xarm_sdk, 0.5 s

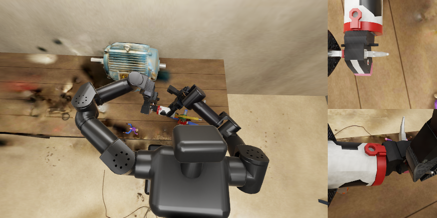R 327 85 166, -35 53 -77, 85 -16 -50, 64. L 383 189 217, 7 -5 -100, 17 99 -4, 8. Camera 50 92 1179, 29 2 -96, 8 -100 0
right.set_servo_cartesian([326.6, 84.8, 166.4, -146.9, -23.2, 64.8])
right.set_gripper_position(529)
left.set_servo_cartesian([383.1, 189.1, 217.0, -178.0, 4.2, 170.5])
left.set_gripper_position(64)

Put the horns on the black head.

right.set_servo_cartesian([326.2, 84.9, 166.4, -146.9, -23.1, 64.7])
right.set_gripper_position(195)
left.set_servo_cartesian([381.7, 189.0, 214.4, -178.1, 0.6, 170.0])
left.set_gripper_position(0)
